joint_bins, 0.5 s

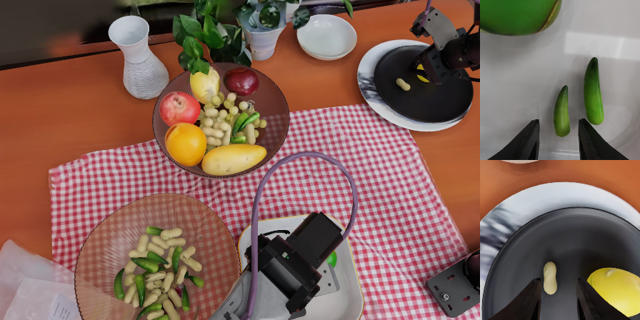R joints -26 102 65 -23 -15 -34, 399 -546 85, 54 3 -84, 18 -98 9, 26. L joints -72 139 116 -65 2 31, 144 -55 31, -2 -5 -100, -97 22 0, 28. Camera 117 25 698, 38 -19 -91, -45 -89 0

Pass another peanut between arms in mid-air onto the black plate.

128 128 128 128 128 128 71 128 101 126 130 128 127 95
